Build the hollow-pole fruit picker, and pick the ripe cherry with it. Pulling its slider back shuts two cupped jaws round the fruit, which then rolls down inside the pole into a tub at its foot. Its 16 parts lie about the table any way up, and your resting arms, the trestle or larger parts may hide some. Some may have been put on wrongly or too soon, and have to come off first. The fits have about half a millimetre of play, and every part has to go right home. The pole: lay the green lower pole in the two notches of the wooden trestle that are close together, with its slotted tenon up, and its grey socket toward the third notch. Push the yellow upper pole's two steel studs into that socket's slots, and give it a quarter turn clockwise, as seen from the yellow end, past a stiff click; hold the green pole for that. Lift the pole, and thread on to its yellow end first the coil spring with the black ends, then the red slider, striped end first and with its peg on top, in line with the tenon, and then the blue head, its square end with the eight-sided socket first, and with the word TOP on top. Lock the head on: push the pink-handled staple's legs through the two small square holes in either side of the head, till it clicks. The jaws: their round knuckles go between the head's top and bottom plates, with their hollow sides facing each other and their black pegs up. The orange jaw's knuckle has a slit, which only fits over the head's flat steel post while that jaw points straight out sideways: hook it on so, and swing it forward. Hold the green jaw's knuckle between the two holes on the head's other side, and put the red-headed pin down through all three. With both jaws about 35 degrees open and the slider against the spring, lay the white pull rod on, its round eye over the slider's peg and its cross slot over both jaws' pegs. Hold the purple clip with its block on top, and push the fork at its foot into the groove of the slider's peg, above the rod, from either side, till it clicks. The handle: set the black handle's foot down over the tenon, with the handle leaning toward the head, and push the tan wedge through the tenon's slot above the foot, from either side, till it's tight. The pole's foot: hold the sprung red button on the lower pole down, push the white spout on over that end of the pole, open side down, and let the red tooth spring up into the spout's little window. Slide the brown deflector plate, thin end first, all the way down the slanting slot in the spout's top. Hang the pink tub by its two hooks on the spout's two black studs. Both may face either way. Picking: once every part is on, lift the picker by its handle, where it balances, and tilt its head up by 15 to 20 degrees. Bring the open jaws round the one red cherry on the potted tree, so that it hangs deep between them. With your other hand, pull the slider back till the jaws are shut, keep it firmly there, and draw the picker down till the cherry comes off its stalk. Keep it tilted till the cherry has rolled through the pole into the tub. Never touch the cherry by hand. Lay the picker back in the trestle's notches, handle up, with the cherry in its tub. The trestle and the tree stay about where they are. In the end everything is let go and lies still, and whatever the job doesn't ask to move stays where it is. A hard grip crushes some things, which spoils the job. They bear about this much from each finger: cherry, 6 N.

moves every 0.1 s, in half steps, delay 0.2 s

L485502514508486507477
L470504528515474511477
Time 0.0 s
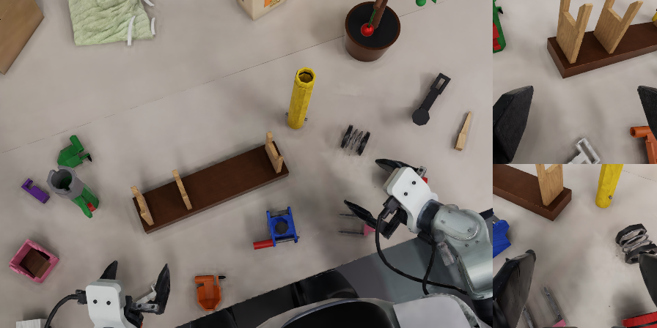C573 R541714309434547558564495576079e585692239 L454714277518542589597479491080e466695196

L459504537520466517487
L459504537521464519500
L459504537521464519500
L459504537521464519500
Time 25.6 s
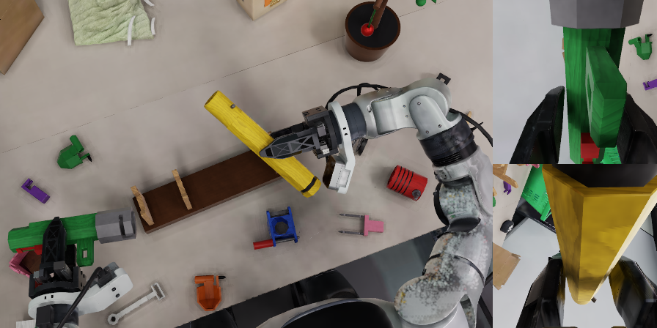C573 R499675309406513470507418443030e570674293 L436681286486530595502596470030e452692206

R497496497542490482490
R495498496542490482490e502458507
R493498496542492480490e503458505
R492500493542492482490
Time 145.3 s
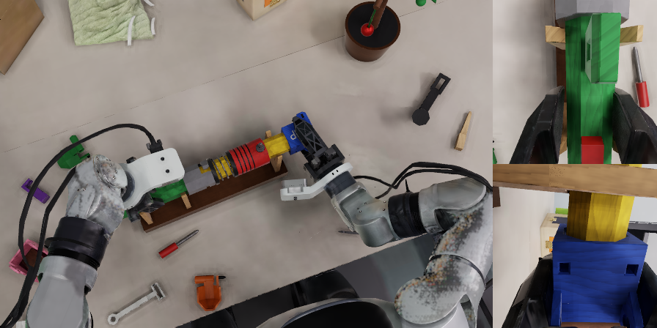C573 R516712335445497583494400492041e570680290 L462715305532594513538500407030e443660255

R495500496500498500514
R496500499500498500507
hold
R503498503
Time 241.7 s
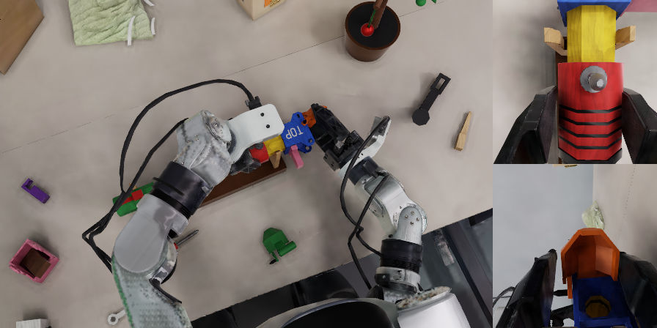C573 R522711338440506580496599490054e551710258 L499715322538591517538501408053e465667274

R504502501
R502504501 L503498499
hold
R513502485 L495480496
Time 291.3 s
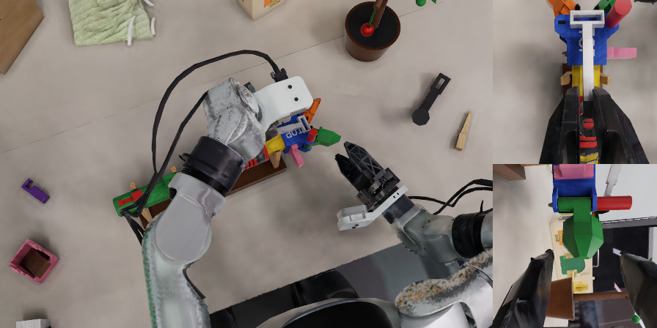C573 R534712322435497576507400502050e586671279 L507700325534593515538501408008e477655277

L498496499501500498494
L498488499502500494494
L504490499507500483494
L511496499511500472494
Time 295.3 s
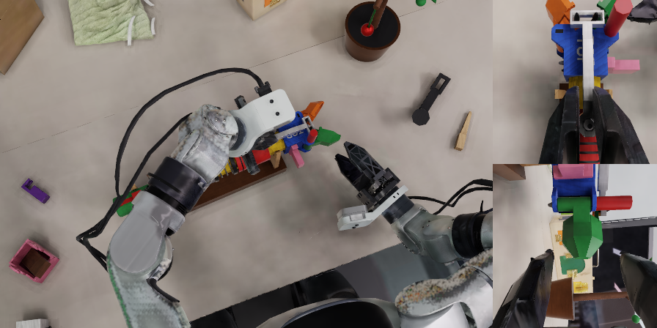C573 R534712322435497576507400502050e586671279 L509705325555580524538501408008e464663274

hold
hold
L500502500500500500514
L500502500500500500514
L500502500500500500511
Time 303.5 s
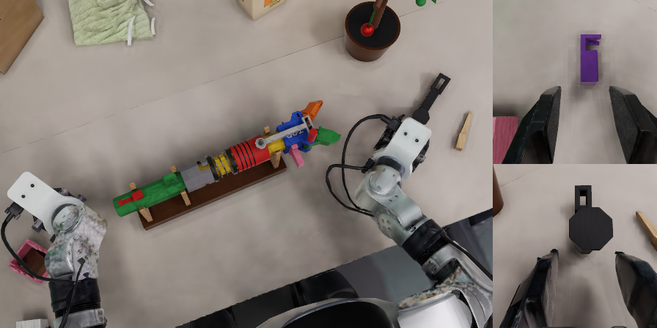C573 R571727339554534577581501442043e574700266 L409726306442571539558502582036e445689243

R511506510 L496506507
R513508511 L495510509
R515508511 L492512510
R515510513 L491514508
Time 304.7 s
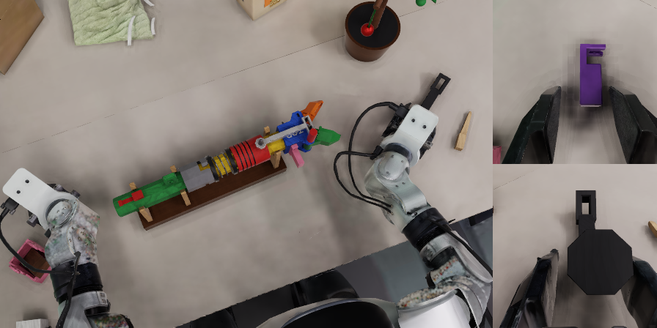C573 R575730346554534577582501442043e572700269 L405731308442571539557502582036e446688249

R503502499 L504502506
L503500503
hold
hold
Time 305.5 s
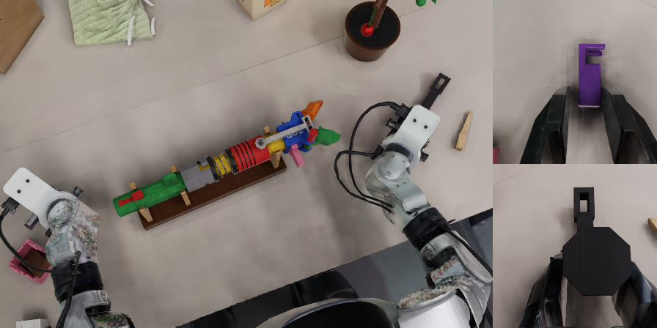C573 R575730345554536576581502441022e572700269 L405731309442571540558502581015e447688249

R500500500498500499480 L499502497500500500486
R500500500498500499480 L499502497500500500486
hold
hold
hold
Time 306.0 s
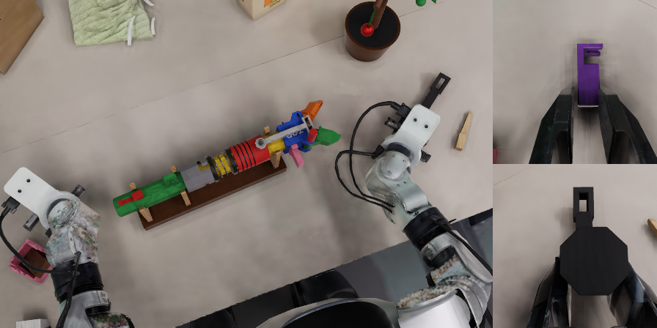C573 R575730346554536576581501442022e573699269 L405731309442571540558502581015e446688248

hold
R496486499500496500490 L504470501500502506490
R492472498 L508440502501504511490
R490466497500494500490 L513426506503506511490
R489460496498492499490 L523428514506512519490
R489452494498490499490 L529432516507516530490
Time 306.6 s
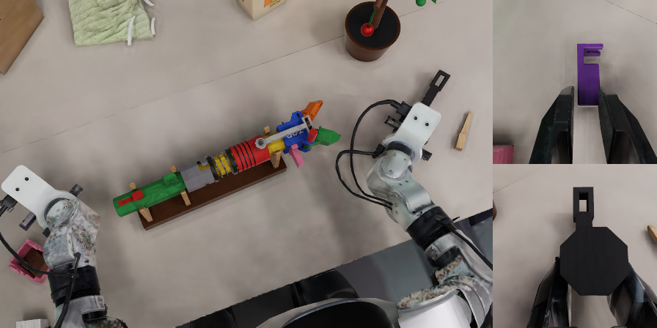C573 R574726346552536578583501444022e575698269 L406724309439567541560505580015e445687246

R481460494496486499490 L534436517507520538490
R475472492496484499490 L532436519509520543490
R475480492496482499490 L530440518509518543490
R476480490497482497490 L530440518509518543490
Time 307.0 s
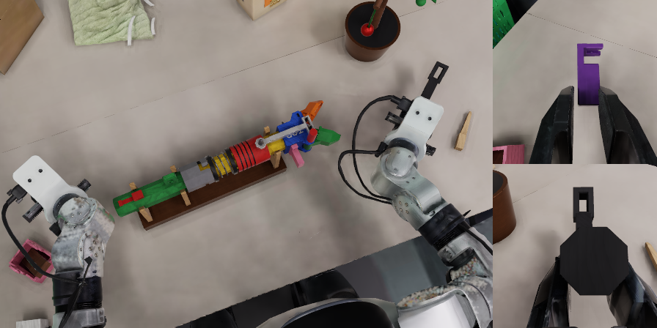C573 R571719345546536581587499451022e579695269 L411714311432554550566515573015e443687243

R476480490495482496490 L530440516509518543490
R475482492497482497490 L529442514509518545490
R475486492494482498490 L531444514509520545490
R476486490496482499490 L531444514509520543490
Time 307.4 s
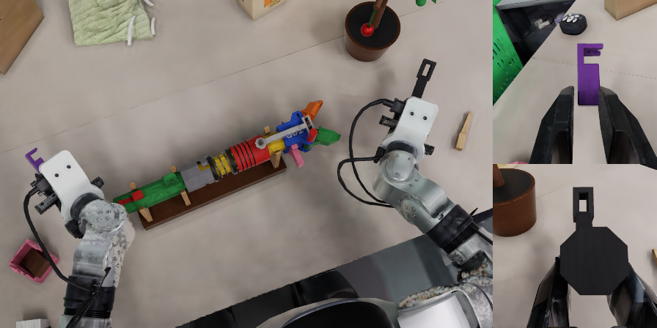C573 R567715344537537585592496461022e582692269 L417705314428533561569530566015e443687241

R475486492497480497490 L532446512509518543490
R477486493497480497490 L534446513509518543490
R477484493497482497490 L536448512509518543490
R478486491494482498490 L536446512511520544490
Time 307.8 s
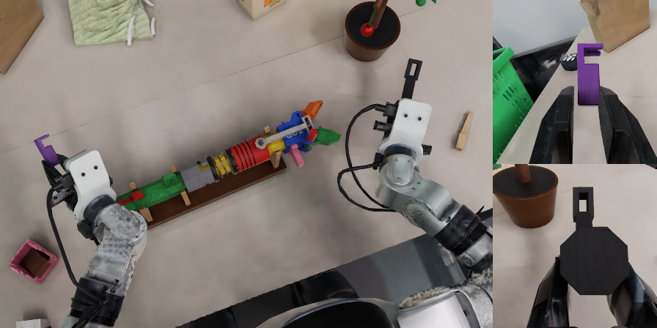C573 R562713342528538588596493473022e584689269 L423697316430513570567545559015e442686240

R477486493496482499490 L538446512511520544490
R477486493497482497490 L539448510509520545490
R477486493497482497490 L542450512509520545490
R477484493497482497490 L543452510509520543490e499498497
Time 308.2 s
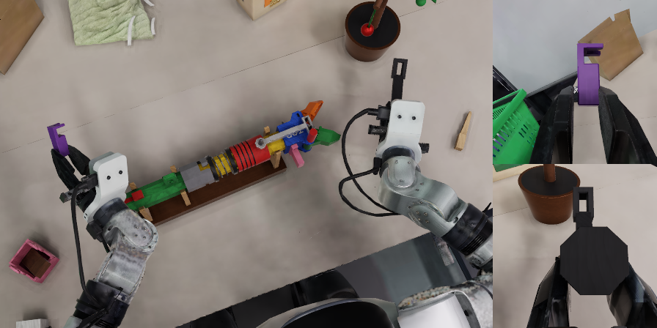C573 R557711341518540590598491485022e586686269 L430689318439493579561559553015e441684239

R477484493496482499490 L543454510509522543490
R477484494496482499490 L542454507509520543490
R477482494496482499490 L542458507507520544490
R477482494497482497490 L546458508509522543490
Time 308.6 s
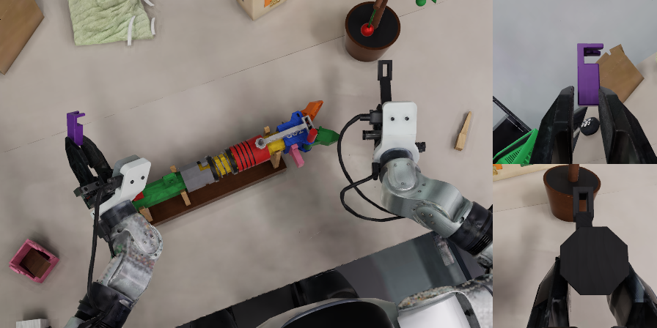C573 R553709339508543590599488497022e587683270 L437683319453477585551572547015e440683239

R477482494497482497490e503492503 L544464506507522542490
R477482494499482497490e501492503 L543470503507522542490
R478482495498484499490 L540476500507520542490
R478482495498482499490 L542478501509520543490
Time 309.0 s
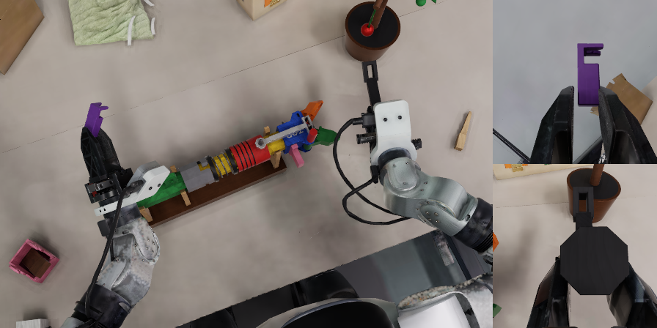C573 R548706338497545589599486510022e588680270 L445678320473465590538582543015e439680239

R478482495496482499490 L542480499507520542490
R478482495497482497490 L540482498507520542490
R477482494497482497490 L539486496507522542490
R477484494497484497490 L539490496507522542490
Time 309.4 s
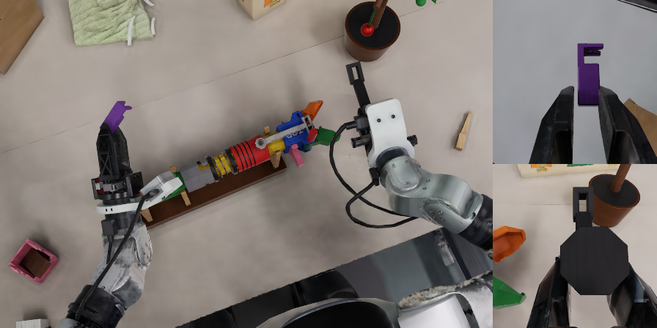C573 R543703336487547587596485522022e589677272 L452675319495458591522588542015e439677238

R478486495496484499490 L537492495507522544490
R478486495496484499490 L539494496507520544490
R481486494497482497490 L537496495507520542490
R478484495497482497490 L537498495507520542490
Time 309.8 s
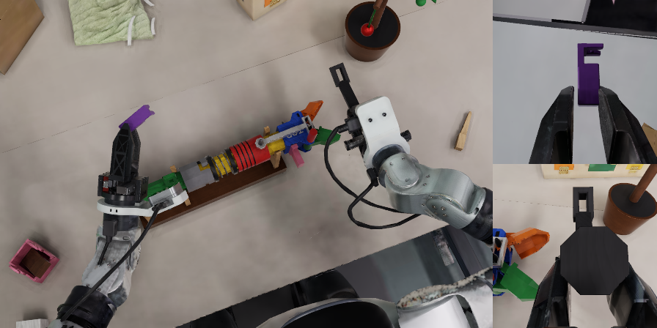C573 R538701334478549584593484534022e589674273 L459675318519457588505590543015e438675238

R478486495497482497490 L535500495505520542490
R478486497496484499490 L535500495505520542490
R480488496494484498490 L535502495505520542490
R480488496494484498490 L535502495507520542490
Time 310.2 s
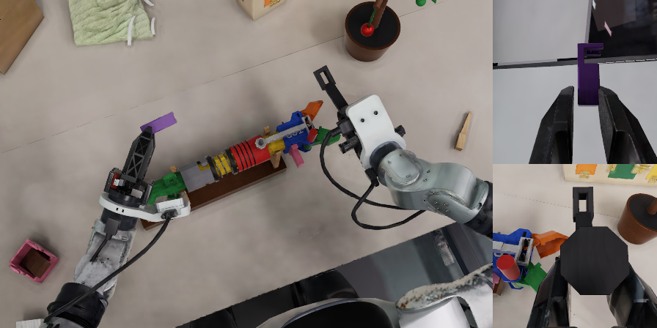C573 R533698333469551580587482545022e588671275 L466675317541462583490588546015e437672239

R492494499496492499490 L535502495505520544490
L535502497505518544490
R505500504 L535504497505518542490
R504500506 L534504498505518542490
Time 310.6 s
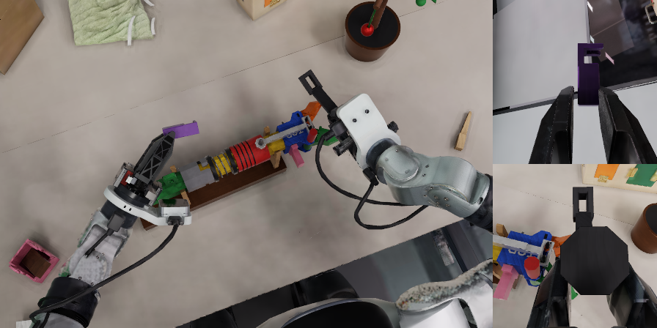C573 R530697332463553576583482553022e588670277 L473676315560473575474582551016e437669240

R506498506 L534504498505520542490
R506498506 L534504498505520542490
R503498503 L534506498505518542490
L536506499506518540490
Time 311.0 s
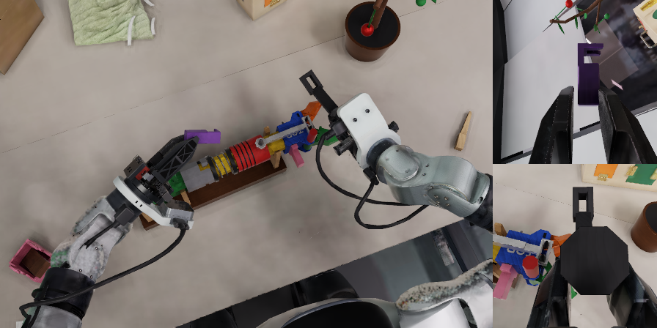C573 R531697332464554576584483552022e588670277 L480678314575489565462572557016e438665242

L535506501506520540490
L537508502506520540490
L532510504505518542490
Re497510501 L532510504505518542490
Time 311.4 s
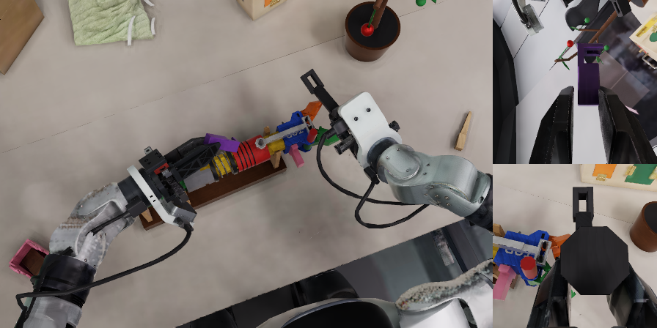C573 R531697332464553576584483552022e588670277 L487680313584507554453560565016e439662246

Re497512501 L530512504506518540490
L530514505506518540490e514490530
L527516507508518540490
L526512511510518541490
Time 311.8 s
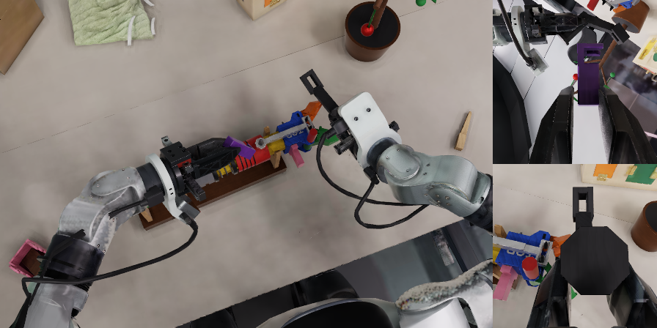C573 R531697332464553576584484552022e588671277 L493683312586528543449546572016e441659251

L521510513511516537490
L517514512508512532490
L513514511508510526490
L511508512508508520490
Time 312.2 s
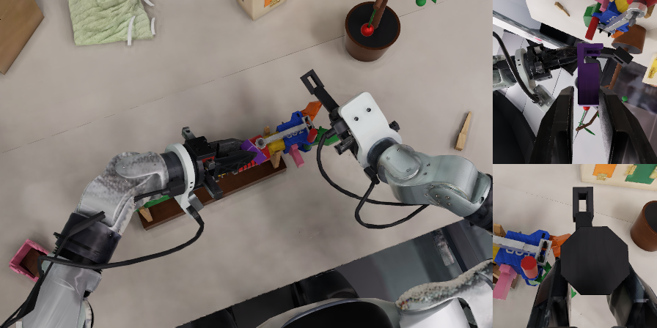C573 R531697332464554576584483552022e588671277 L497687312582546534449531580015e444657256

L509504511507508517490
L508504513508506515490
L509502511508508515490
L509504511508506515490
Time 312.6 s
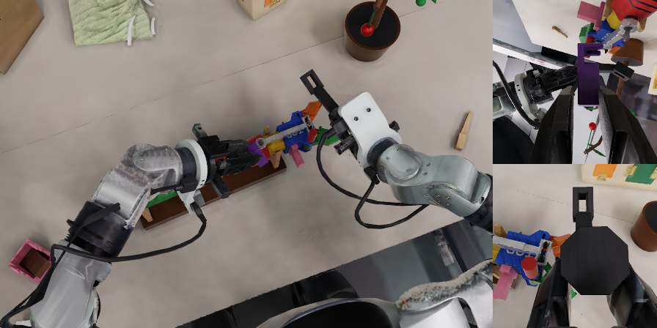C573 R531697332464554576584484552022e588671277 L499690312578555531451523584015e446655259

L507496511506504508490
L505492510
L503488509
L503488509
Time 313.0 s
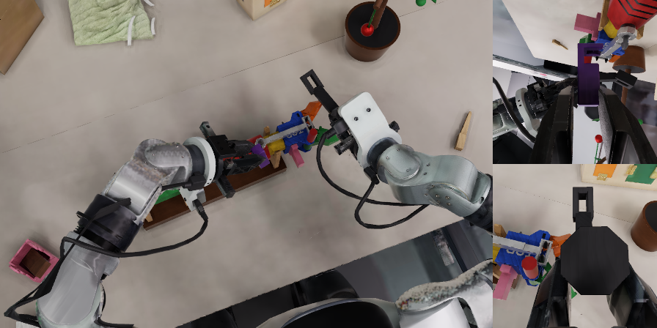C573 R531697332464554576584484552022e588671277 L500692313575560529452518586015e447655261

L503488509
L503488509
L502488507
L503490505
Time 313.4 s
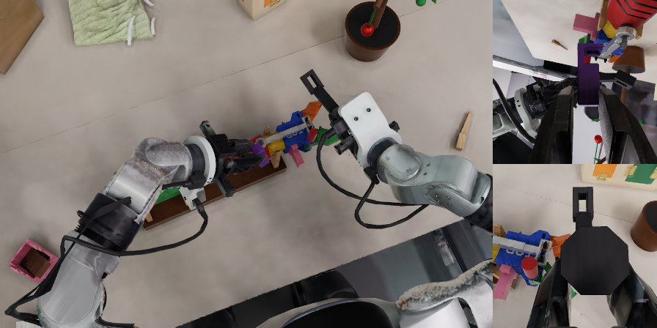C573 R531697332464554576584484552022e588671277 L500692313575560529452518586016e447655261

L503494503
hold
hold
hold
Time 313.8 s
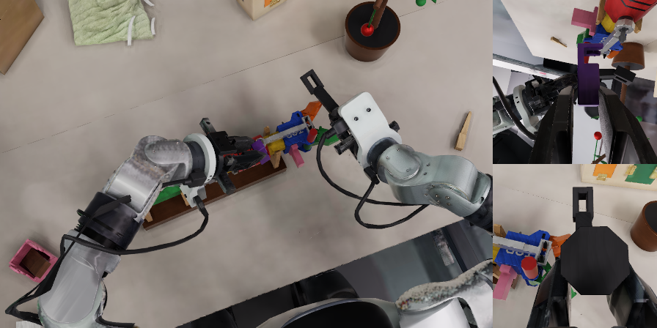C573 R531697332464554576584484552022e588671277 L500690314575559530452517586016e448654262

hold
L505508504505504512490
L511516510509510524490
L506518506506508521490
L499522508504504520490
L500522506504504520490
L502522507508506521490
